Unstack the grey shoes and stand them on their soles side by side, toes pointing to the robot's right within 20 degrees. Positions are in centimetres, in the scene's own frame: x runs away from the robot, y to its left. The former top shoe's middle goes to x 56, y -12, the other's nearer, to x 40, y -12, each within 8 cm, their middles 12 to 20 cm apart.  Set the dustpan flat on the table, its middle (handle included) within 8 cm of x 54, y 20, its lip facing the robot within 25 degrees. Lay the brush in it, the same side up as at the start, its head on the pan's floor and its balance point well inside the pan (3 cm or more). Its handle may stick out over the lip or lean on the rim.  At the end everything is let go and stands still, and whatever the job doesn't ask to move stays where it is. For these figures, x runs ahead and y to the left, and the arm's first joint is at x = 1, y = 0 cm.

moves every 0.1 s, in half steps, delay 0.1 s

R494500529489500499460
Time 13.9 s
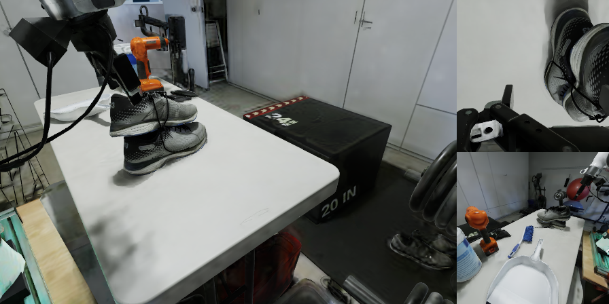C532 R447548382514594530431488571088e335477302

R490498557479498500460
R485498582465498500460
R487496596452498502463
R496496570461498501472
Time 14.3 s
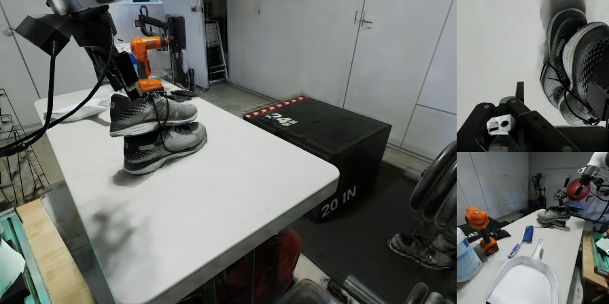C532 R444548390515597521430495571063e337474306

R503494570457498503481
R503494570452500502490
R504492555463500503500
R501492565461500501500
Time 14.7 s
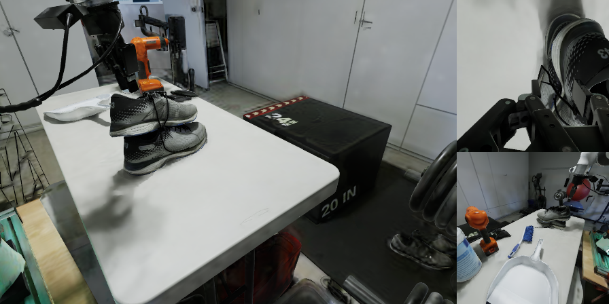C532 R441549402515599499428511569039e346467318

R502492562461500501500
R500490556463500501500
R500490556468500499500
R502490549473502500500
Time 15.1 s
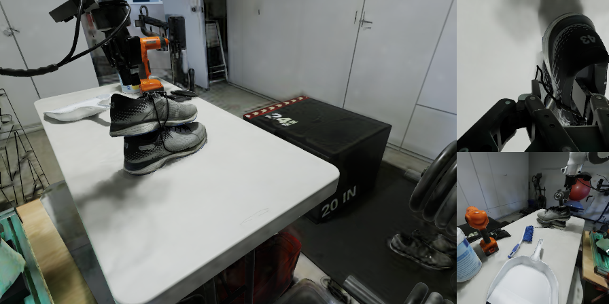C532 R440549410515598483427522565039e355463329

R504490541477502501500
R504490532481502499500
R504488526485502498500
R503488522487502498500
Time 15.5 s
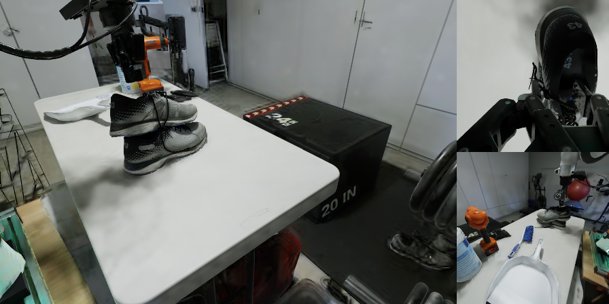C532 R440549416514596476427527562039e361462336

R501488518487502498500
R501488518487502498500
R501488516487502498500
R502490512489502497500
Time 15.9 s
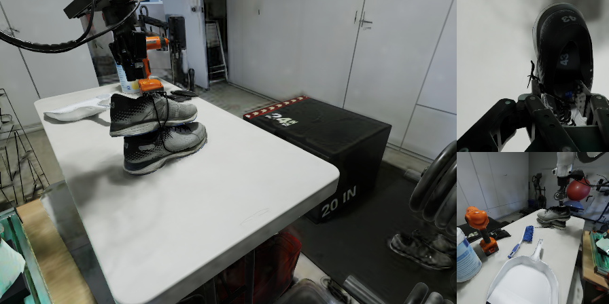C532 R439549419514595472426529561039e364462339

R502490508491502499500
R503490503493502498500
R502488499495504497500
R501488498495504497500
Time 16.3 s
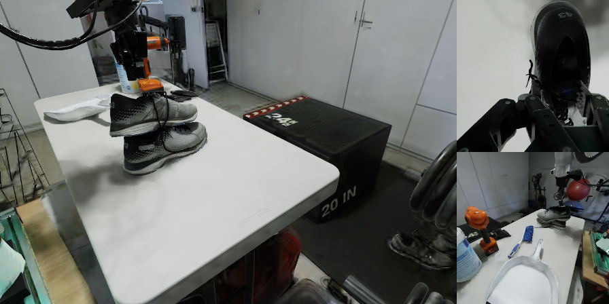C532 R439549420514595470426530561039e366462341

R501488498495502497500
R502490499
R502494499
hold
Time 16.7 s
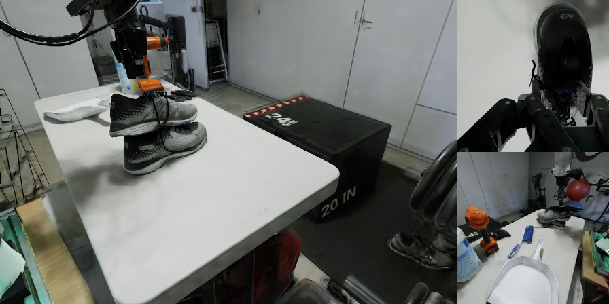C532 R440547420514594468427532561039e366462341

hold
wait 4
R503526491
R509552481
R512576471
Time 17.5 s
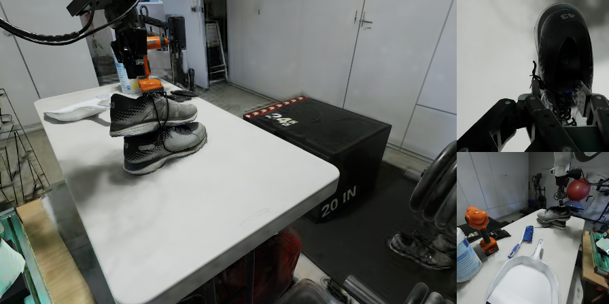C532 R440549419514593467427532560039e367462342

R516586470
R516580470
R512556478505500496500
R511546482505500496500
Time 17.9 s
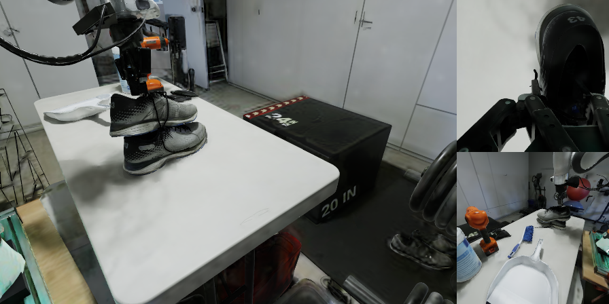C532 R441559416513593466427533560039e368462343

R512538484507500496500
R512538486507500496500
R512536486506500498500
R510532486506500498500
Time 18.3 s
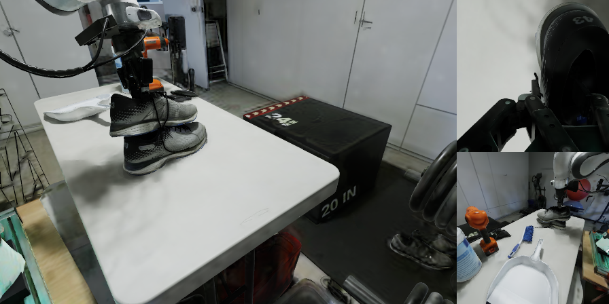C532 R442564414514593466427533560039e368462343

R511530488506500498500
R511528488505500496500
R511528488505500496500
R509526489506500498500
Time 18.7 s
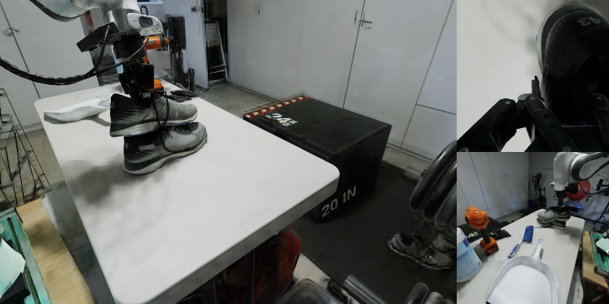C532 R442567413514593466427533560039e369462343

R510522491506500498500
R508516493506500498500
R509512495506500498500
R509510495506500498500
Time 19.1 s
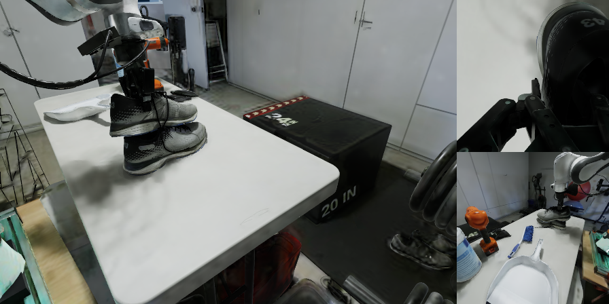C532 R442568412514593466427533560039e369462343

R509510495506500498500
R509510495506500498500
R506508494
R503504495
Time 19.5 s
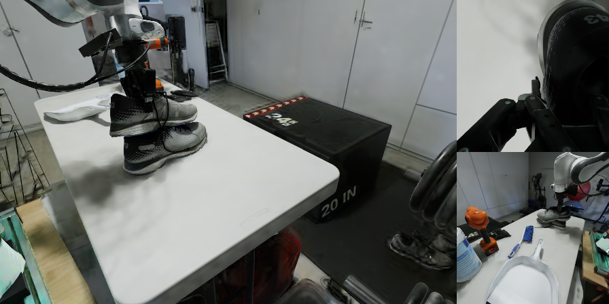C532 R443570412514594467428532561039e369462343

hold
R498496499
R498494499
R498494499
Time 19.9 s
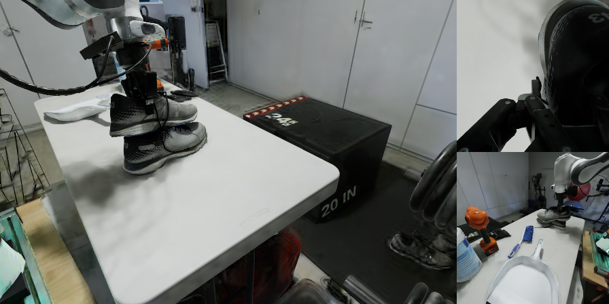C532 R444570412514594468428532561039e369462343

R498496499
hold
hold
hold
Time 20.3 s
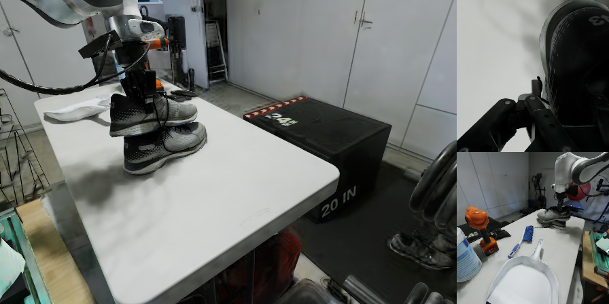C532 R444570411515594468428532562039e368462342

hold
hold
R498502501500498500460
R498502501500498500460
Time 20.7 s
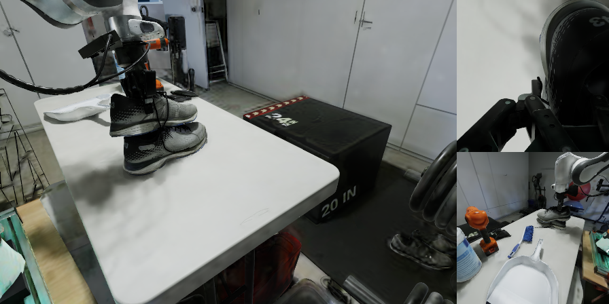C532 R444570411515594468428532561037e368462342

R498500501500500500462
R499500502500500500471
R499500502500500500480
R499500502500500500480
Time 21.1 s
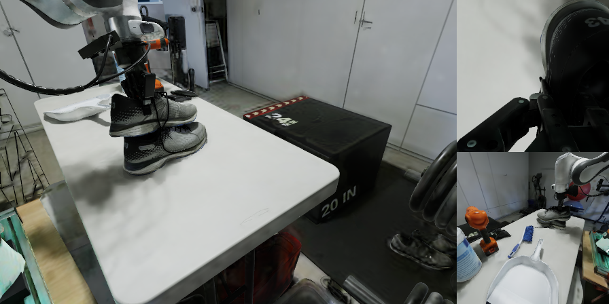C532 R443570411515594468427532561020e368462342

R499500502500500500480
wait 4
R501482502
R501464502
R502436501
R502410499
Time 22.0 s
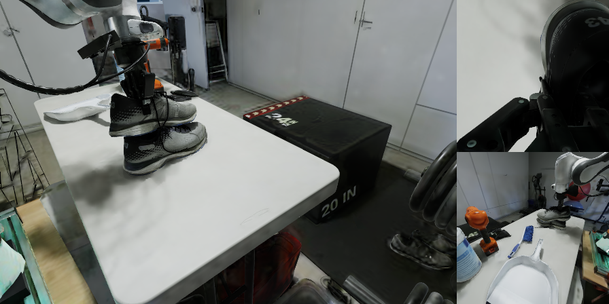C532 R443569412515594469427532560020e367462341

R499420498
R498440499
R495466497
R495480497
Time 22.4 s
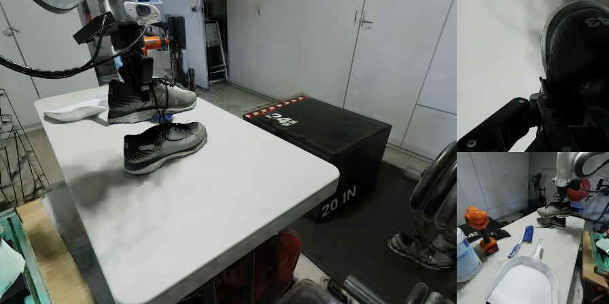C532 R444560412517594469427533560020e365462340

R495486497
R495486497
R498486501
R501488502
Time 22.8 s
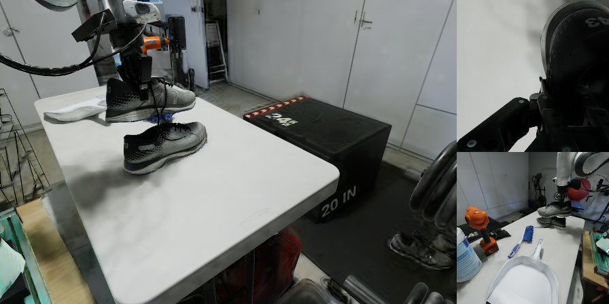C532 R443559411515594468427532560020e365462339

R502494501
hold
hold
hold
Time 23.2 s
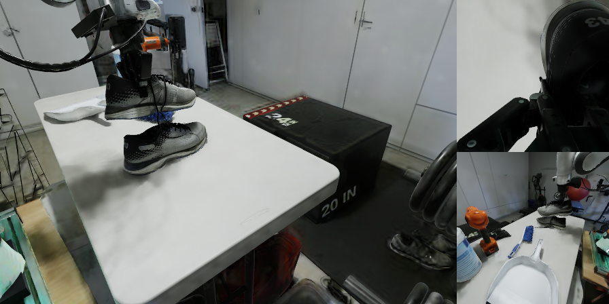C532 R443558411515594468427532561020e365462339

hold
hold
hold
hold
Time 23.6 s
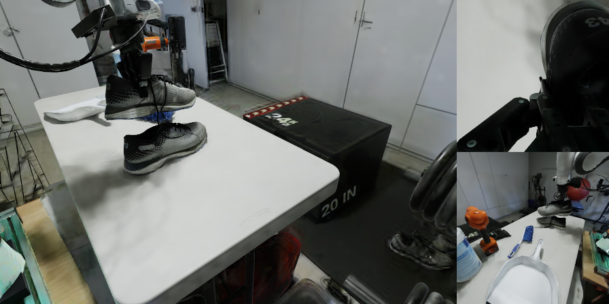C532 R443558411515594468427532561020e365462339

hold
hold
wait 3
R524502495503512497490
R545504490505524496490
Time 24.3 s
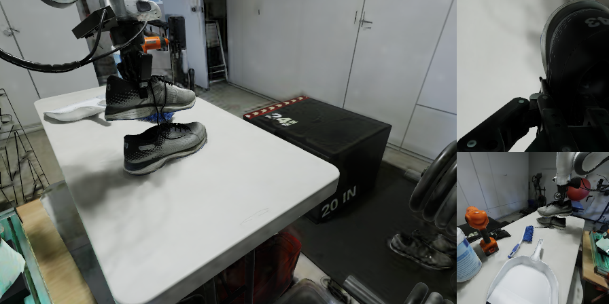C532 R443559411514594468427532561020e366462340

R558506491506538494490
R563508493508548493490
R561510496510554493490
R558512499510558493490
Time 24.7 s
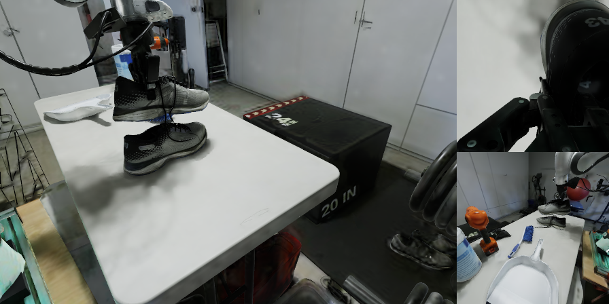C532 R451559409510594469442531575020e369462341

R556510500512558492490
R554510500512558492490
R554508500512558492490
R554508500512558492490
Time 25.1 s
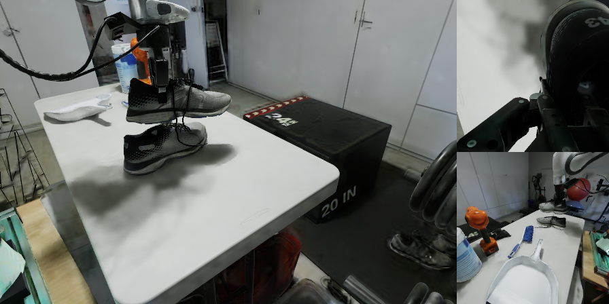C532 R458560407504596471466528590020e374463344

R556508500512558492490
R556508500512560492490
R559510501512560490490
R559510501512560490490
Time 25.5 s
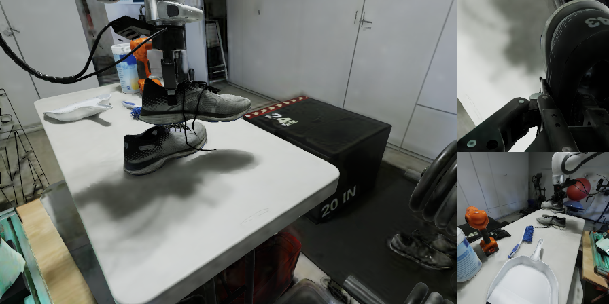C532 R465561405499597475493525597020e379463346

R557512502512558490490
R557514502512558492490
R556518500512558492490
R556522500512558492490
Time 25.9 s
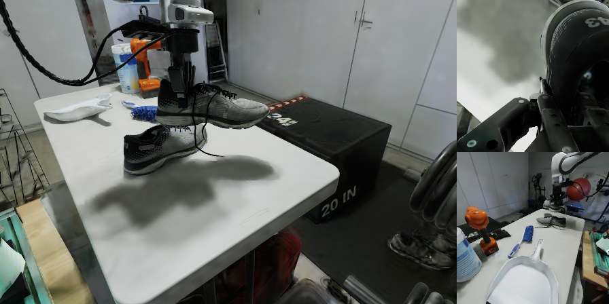C532 R472563404496598481521520596020e383464347

R552526499510560491490
R550530499510560491490
R544536501512560492490
R540540502512558492490
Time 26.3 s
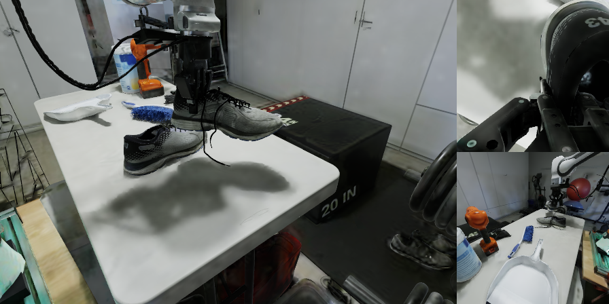C532 R479567403495599487548514586020e387465348

R534544500512558492490
R527548500512560490490
R516568499510552491490
R510582497508544493490
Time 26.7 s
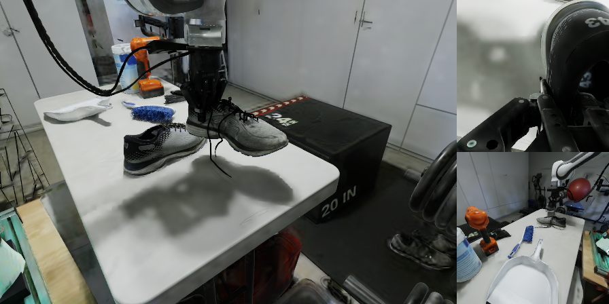C532 R484573404495600493570508571020e391466349

R503580497507534496490
R501576498505522496490
R501566498503514497490
R501556498503510497490
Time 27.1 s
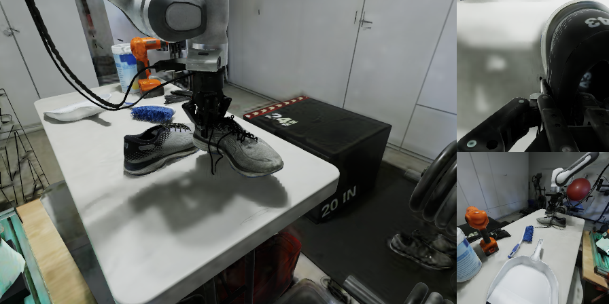C532 R484585404495600495578507563020e394468351

R501546498503508497490
R499538498503506495490
R499530496503506495490
R499526496503506495490
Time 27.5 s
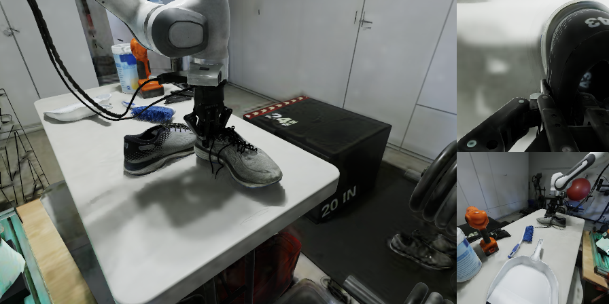C532 R484591404495600495578507562020e397469352

R499524496501506498490
R499522496501506498490
R499524496501506498490
R499520498503504495490
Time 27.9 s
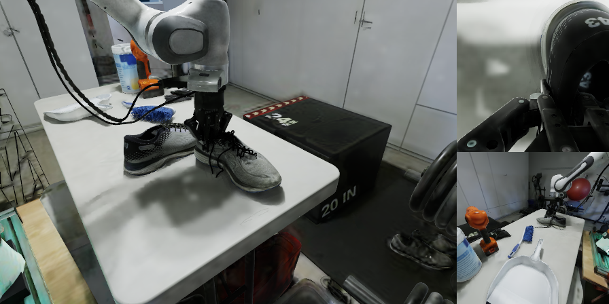C532 R484593404495600495578507562020e398469353

R499514498503504495490
R499510496503504495490
R499506496501504498490
R499504496501504498490
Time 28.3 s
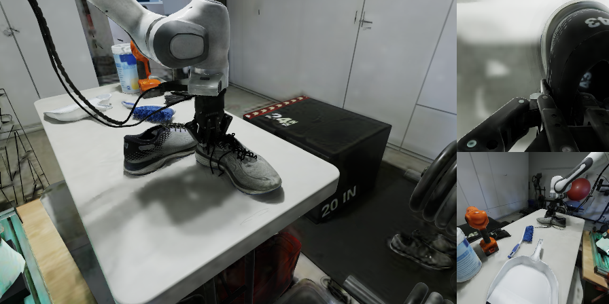C532 R484595404495600495578507562020e398470353

R499504496
R499504496
R496502495
R496502495
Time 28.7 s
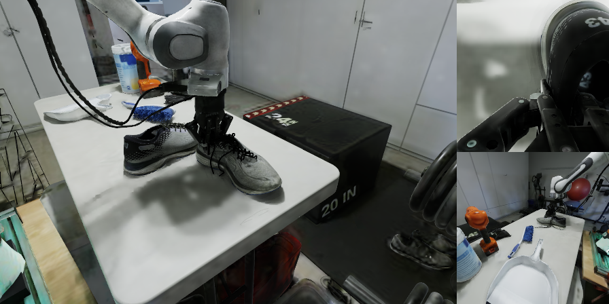C532 R485595404496600496579506561020e398470353

R496502493
R494502494
R496502493
R496502493
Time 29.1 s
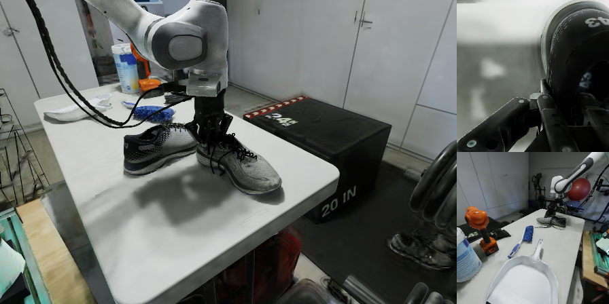C532 R485595404497600497580505560020e398470353

R496502493
R496502493
R496502495
R496502495
R497500497498500501520
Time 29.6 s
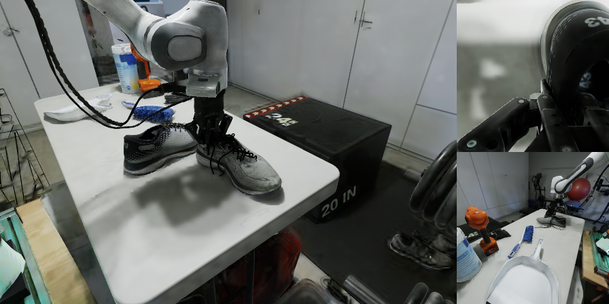C532 R484595404497600497580505560020e398470353

R497500497500500500520
R497500497500500500520
R500498500500500500513
R502494508499498498505
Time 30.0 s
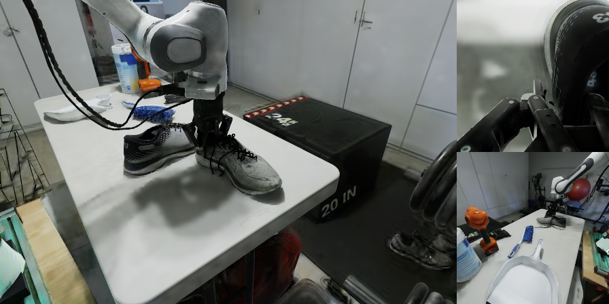C532 R484596402496600496580506560040e398469353

R503492510
R503494510
R503496510
R502500508
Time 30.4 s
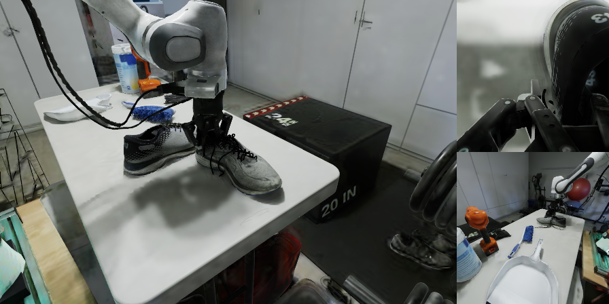C532 R484595403496600497580505560040e397469352

R503502503
R505502503
R504502501
R504502501
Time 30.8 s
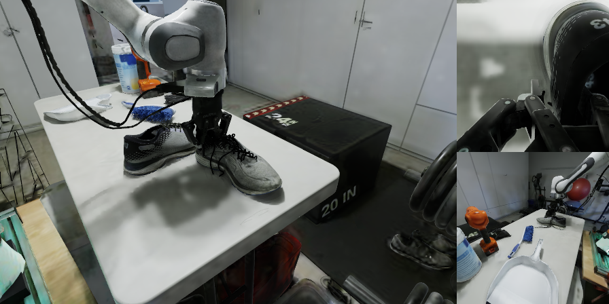C532 R483595403497600496579505561040e397469353

R504502501
R504502501
R504502501
R502504499
R502504499
R500504500
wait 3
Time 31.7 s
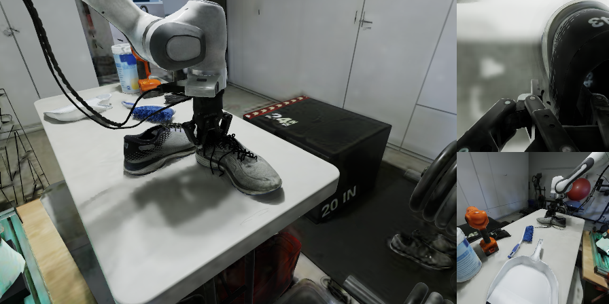C532 R484595403497600496580505560040e397469353

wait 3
R500474500
R502450501
R501410502501496502500
R494378502501492502500
R484382503502476501500
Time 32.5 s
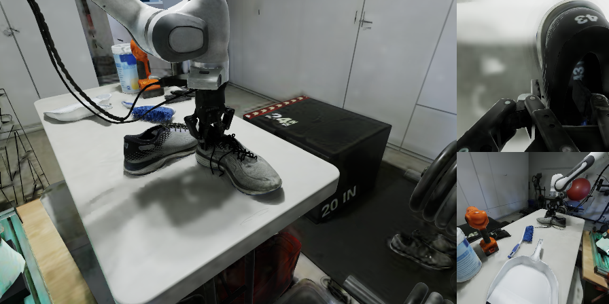C532 R485589404497600496580505560040e396469352

R472398504504460501500
R459430504504448501500
R451452504505444503500
R443470505505440503500
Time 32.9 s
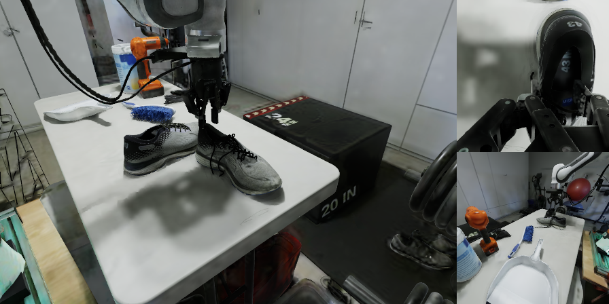C532 R484574406498600496566504575040e390466349

R437480505505440503500
R430488504505440503500
R426492504505440503500
R426494504505438503500
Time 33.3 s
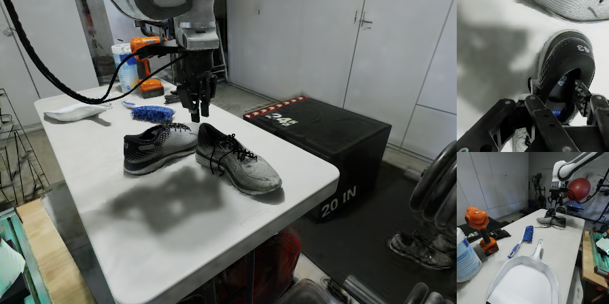C532 R477572408499600496542504591040e385465347

R426494506507438502500
R429494507509440501500
R431496506509440501500
R431496508511440501500
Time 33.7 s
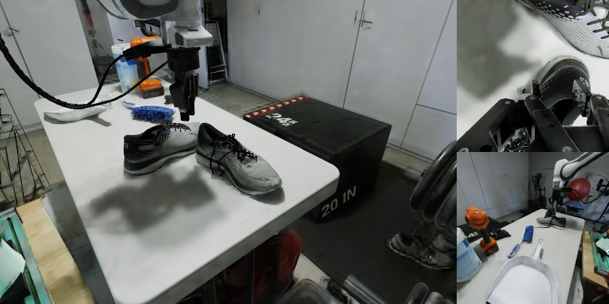C532 R469572410498600496514505599040e381464345

R433498512511440501500
R433498512511440501500
R433498514513440500500
R433498514513440500500
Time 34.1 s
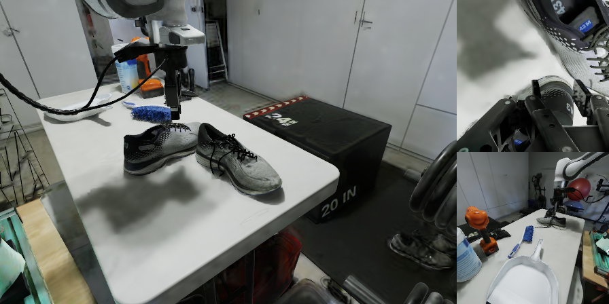C532 R462571412498600496485503599040e376463343

R435498512513440500500
R435498512513442500500
R435498512513442500500
R436498511511440501500
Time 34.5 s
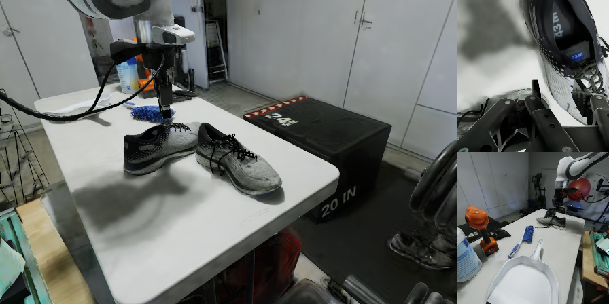C532 R454571414497600498457501590040e372462340

R437498513511440501500
R437498513513440500500
R437498513513442502500
R452498506511458501500
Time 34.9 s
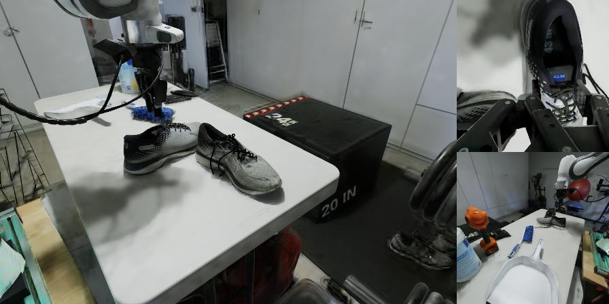C532 R446571416497600498433499574040e369462338

R457498505511468501500
R461498503511476501500
R462500505511478501500
R464500505510480499500
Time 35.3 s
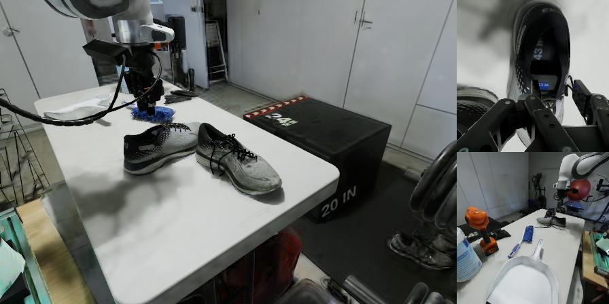C532 R442571417496600499424498565040e367462336

R466500506510482499500
R466500506510484499500
R466500506508484500500
R468500505509486501500
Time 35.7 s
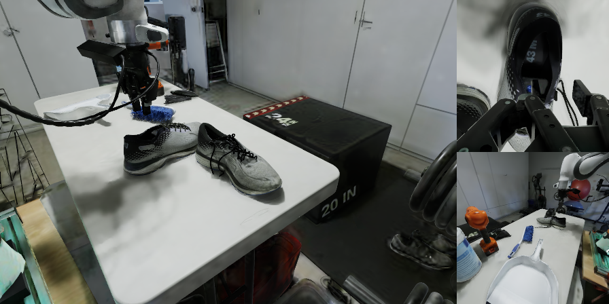C532 R439571418496600499420498560040e366462335

R474500504509490501500
R480498502509492501500
R485498500508494500500
R485498500508494500500
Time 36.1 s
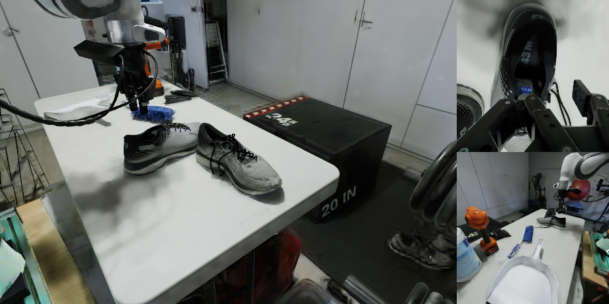C532 R437571418496600499419497558040e366462335

R485500500508494500500
R485500500508494500500
R489500499506496500500
R493500498
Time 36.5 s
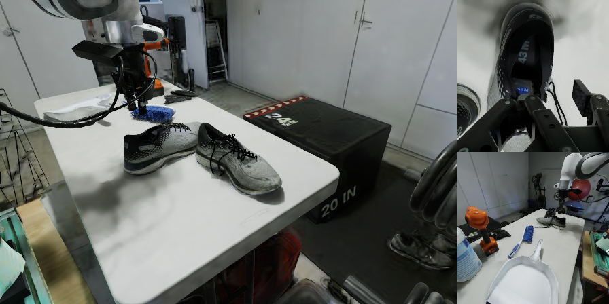C532 R436571419496600501417496556040e365462334

hold
hold
R504500499
R504500499
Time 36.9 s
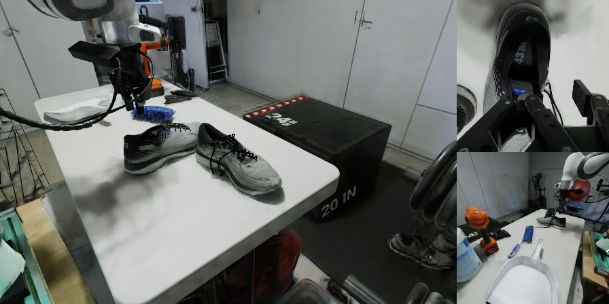C532 R435571418496600503417495556040e363462332

R504500501
hold
hold
hold
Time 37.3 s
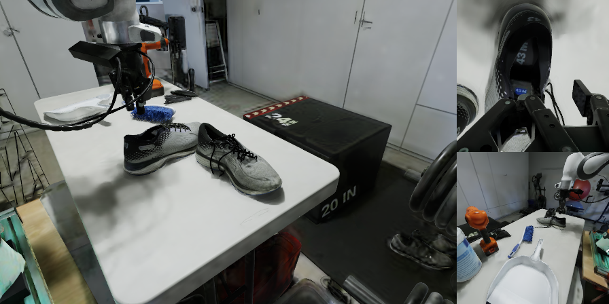C532 R435571418496600503417495556040e364462333

hold
R501530504
R499560504
R499586504
R497596503
R497590503
